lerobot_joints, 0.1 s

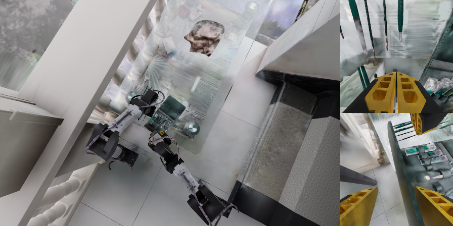R joints 70 117 61 13 3 1, 179 160 15, 29 67 -68, 92 -39 1, 66. L joints -6 99 57 -42 -1 -6, 308 282 13, 11 1 -99, 1 -100 -1, 0. Camera 226 88 1043, 12 6 -99, 46 -89 0
{"right_j1.pos": 70.1, "right_j2.pos": 117.1, "right_j3.pos": 61.3, "right_j4.pos": 12.5, "right_j5.pos": 3.1, "right_j6.pos": 1.3, "right_grip.pos": 71, "left_j1.pos": -6.4, "left_j2.pos": 99.1, "left_j3.pos": 56.7, "left_j4.pos": -41.6, "left_j5.pos": -0.9, "left_j6.pos": -6.3, "left_grip.pos": 0}

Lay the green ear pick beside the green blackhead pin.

{"right_j1.pos": 70.0, "right_j2.pos": 118.5, "right_j3.pos": 59.5, "right_j4.pos": 11.5, "right_j5.pos": 2.4, "right_j6.pos": 2.1, "right_grip.pos": 70, "left_j1.pos": -5.9, "left_j2.pos": 98.9, "left_j3.pos": 56.3, "left_j4.pos": -41.3, "left_j5.pos": -0.7, "left_j6.pos": -5.6, "left_grip.pos": 0}
